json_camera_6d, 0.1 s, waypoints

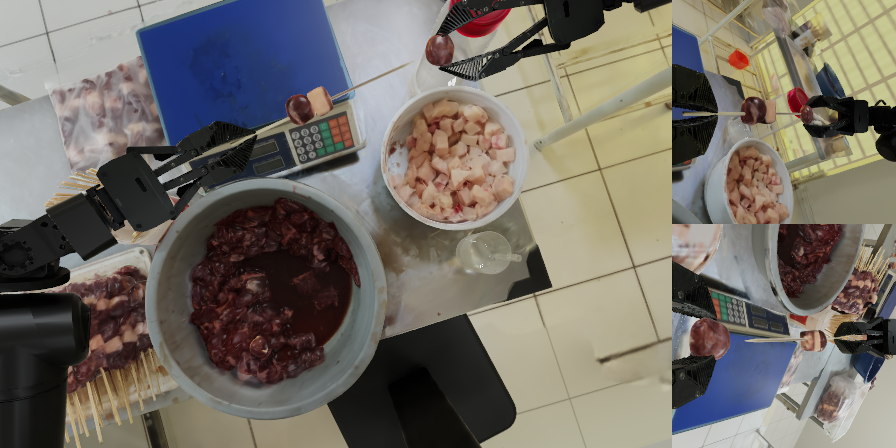R 136 -219 473, -84 18 51, -39 -85 -35, 31. L -110 -107 459, 77 -51 37, 39 85 35, 3. Camera 735, -2 -7 -100
{"right": {"position": [0.136, -0.219, 0.473], "rotation": [-0.370, 0.495, -0.786, -0.392, -0.850, -0.351], "gripper": 0.031}, "left": {"position": [-0.110, -0.107, 0.459], "rotation": [0.496, 0.128, -0.859, 0.392, 0.850, 0.352], "gripper": 0.003}}

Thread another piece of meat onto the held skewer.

{"right": {"position": [0.131, -0.222, 0.469], "rotation": [-0.367, 0.495, -0.788, -0.389, -0.851, -0.353], "gripper": 0.028}, "left": {"position": [-0.111, -0.107, 0.460], "rotation": [0.497, 0.128, -0.858, 0.392, 0.849, 0.354], "gripper": 0.000}}
